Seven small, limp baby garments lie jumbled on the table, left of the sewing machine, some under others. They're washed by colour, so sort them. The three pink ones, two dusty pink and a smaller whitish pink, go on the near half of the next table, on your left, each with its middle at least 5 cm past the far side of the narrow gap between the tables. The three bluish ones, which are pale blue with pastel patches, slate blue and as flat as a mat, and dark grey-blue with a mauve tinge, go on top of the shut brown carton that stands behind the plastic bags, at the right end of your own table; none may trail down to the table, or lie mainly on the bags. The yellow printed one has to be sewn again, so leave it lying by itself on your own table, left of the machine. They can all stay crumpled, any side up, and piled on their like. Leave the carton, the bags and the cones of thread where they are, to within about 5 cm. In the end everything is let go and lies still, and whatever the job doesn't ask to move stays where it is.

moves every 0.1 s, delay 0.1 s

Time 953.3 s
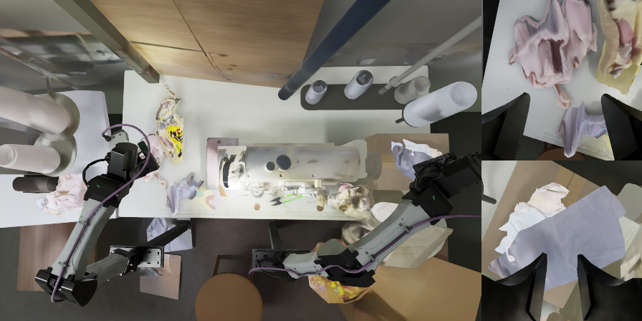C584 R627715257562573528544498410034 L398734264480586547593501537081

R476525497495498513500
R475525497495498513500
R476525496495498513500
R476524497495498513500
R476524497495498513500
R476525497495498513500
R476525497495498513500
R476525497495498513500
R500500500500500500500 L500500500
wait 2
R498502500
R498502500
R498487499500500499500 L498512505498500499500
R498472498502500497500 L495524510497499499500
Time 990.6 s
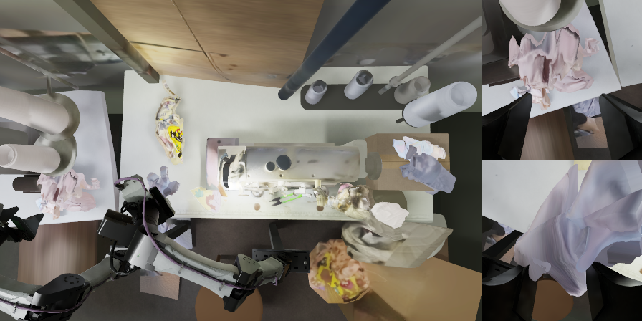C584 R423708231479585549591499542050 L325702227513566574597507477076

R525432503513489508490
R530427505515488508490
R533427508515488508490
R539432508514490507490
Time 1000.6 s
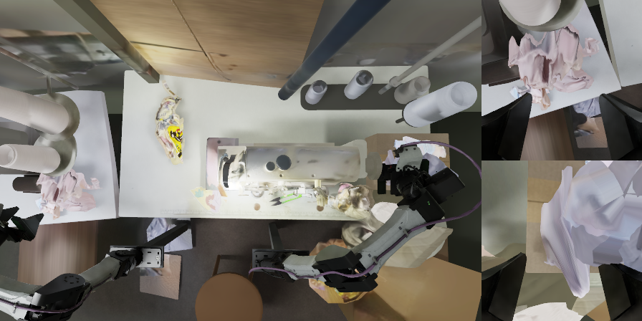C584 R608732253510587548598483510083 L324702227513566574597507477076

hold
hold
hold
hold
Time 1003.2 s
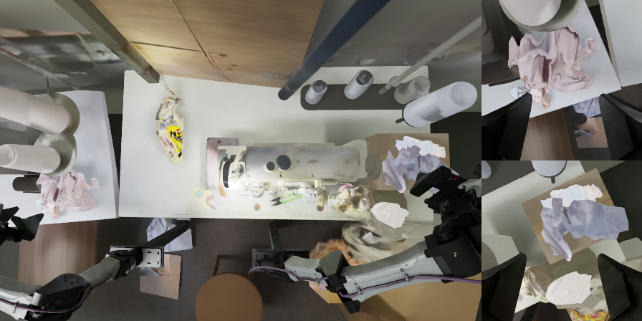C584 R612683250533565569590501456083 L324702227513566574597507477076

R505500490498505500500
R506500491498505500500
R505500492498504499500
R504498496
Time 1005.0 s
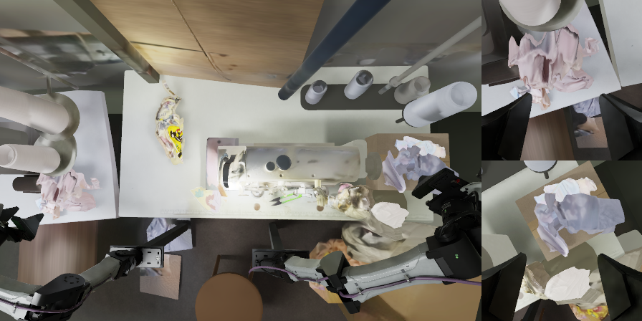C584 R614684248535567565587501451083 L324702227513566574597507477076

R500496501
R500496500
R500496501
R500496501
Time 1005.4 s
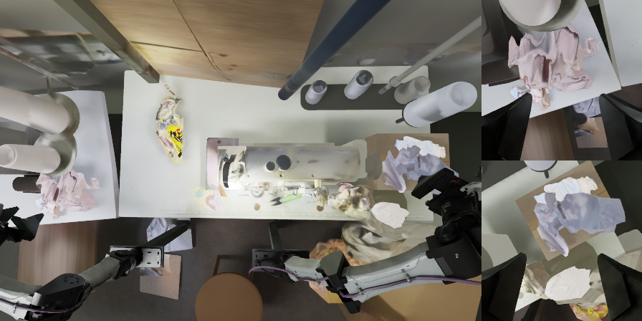C584 R614685248535567565587501451083 L324702227513566574597507477076

R500496501
R500496500
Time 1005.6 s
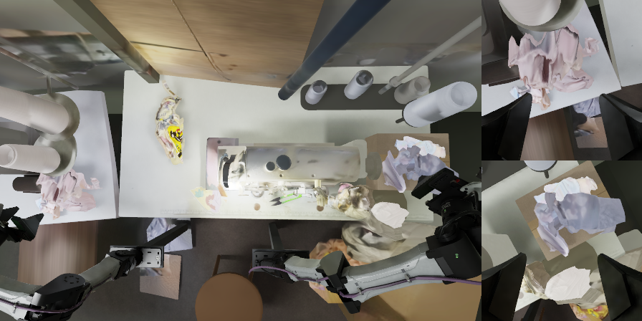C584 R614685248535567565587501451083 L324702227513566574597507477076

done
